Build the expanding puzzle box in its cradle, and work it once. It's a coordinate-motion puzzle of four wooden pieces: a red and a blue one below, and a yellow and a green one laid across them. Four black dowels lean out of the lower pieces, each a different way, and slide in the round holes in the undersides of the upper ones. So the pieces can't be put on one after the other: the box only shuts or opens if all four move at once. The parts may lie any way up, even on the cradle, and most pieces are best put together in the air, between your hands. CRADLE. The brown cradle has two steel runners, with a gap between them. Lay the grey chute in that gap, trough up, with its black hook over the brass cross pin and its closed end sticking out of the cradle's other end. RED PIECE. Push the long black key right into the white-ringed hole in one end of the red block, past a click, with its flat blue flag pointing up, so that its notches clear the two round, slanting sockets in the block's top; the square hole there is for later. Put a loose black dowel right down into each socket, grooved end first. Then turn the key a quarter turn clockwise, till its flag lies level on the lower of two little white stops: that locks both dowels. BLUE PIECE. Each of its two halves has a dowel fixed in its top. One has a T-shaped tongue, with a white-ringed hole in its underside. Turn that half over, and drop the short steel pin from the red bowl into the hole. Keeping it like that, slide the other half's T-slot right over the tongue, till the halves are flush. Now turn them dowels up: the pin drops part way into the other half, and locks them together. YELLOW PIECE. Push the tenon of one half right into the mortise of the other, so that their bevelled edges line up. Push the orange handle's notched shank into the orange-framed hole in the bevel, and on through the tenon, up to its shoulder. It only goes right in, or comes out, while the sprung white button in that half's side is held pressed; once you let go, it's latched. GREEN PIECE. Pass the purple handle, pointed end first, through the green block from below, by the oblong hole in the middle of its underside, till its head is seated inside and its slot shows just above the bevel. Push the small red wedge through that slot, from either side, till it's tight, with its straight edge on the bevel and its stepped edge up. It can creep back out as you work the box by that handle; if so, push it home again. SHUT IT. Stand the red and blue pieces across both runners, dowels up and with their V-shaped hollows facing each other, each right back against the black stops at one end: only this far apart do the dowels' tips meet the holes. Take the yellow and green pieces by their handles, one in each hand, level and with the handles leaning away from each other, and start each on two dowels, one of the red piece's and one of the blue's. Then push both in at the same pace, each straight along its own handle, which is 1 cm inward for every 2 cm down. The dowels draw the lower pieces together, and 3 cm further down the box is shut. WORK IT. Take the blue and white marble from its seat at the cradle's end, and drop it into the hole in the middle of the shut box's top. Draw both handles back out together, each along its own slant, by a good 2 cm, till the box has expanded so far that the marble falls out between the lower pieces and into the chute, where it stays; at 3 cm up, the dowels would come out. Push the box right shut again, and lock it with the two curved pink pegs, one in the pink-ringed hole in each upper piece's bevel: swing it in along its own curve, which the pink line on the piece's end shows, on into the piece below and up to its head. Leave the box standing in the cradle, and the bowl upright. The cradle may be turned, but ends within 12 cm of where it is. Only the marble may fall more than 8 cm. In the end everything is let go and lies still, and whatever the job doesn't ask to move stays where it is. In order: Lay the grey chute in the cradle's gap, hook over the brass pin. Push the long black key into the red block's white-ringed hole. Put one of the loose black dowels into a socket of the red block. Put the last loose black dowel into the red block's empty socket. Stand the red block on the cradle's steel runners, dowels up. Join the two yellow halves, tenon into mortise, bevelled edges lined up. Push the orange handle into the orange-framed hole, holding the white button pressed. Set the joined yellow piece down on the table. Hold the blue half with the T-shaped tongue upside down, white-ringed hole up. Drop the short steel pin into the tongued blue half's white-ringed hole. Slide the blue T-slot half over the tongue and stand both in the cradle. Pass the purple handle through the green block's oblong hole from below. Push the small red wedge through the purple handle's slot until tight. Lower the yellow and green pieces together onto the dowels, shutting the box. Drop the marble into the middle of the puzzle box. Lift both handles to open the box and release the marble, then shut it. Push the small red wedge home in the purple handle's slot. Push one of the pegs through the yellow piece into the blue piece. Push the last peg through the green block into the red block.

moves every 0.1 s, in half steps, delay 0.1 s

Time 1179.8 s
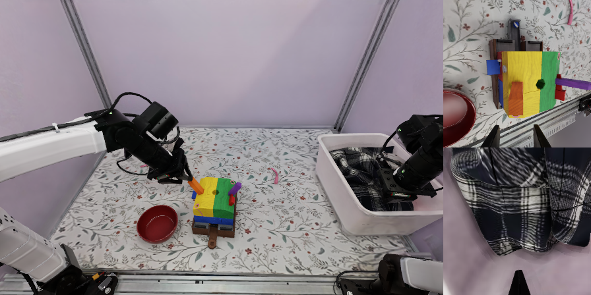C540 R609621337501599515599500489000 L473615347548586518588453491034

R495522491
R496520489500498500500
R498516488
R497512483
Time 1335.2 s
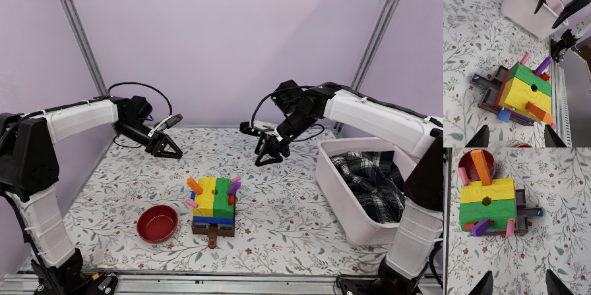C540 R523609365441581501509505599054 L465612371585549483516444419055

R504498503500500500500
R506496503
R505498504
R504498503
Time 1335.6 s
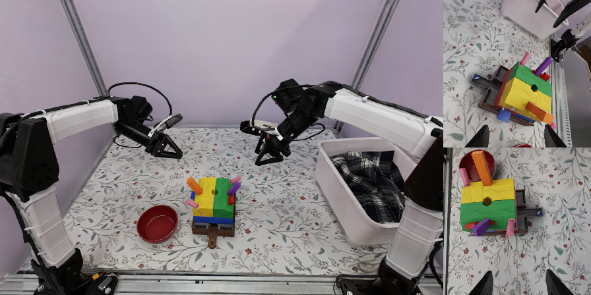C540 R524609365441581501508505600054 L465612371585549483516444419055

hold
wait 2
R497506499503500501500
R494510497
R489520492503498505460
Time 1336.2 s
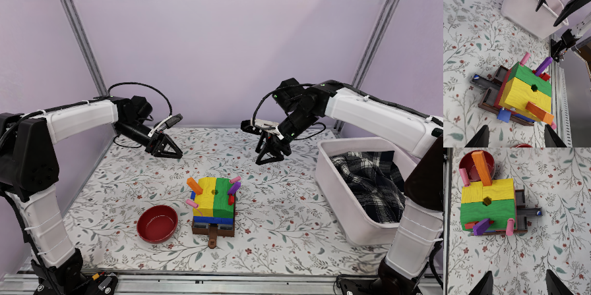C540 R524608365441581501509505600054 L465612371585549483516444419055

R488530491505496509460
R483538486508494514460
R476530486513492520484
R470522487518492524493
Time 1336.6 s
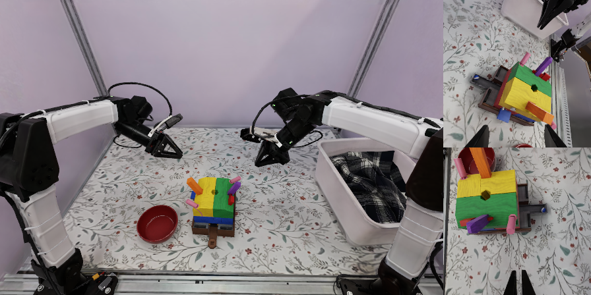C540 R524616364441580499508508599003 L465612371585549483516444419055

R464518488522490527500
R468506493519492522500
R468504495516494521500
R469500497515494519500
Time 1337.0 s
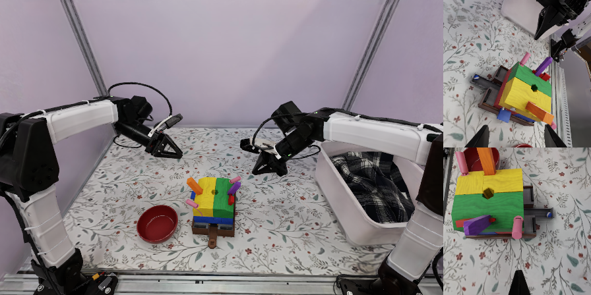C540 R522622362435576500504504600000 L465612371585549483516444419055

R474504494513496516500
R473504492511496512500
R474498494510498513500
R474498494509498511500
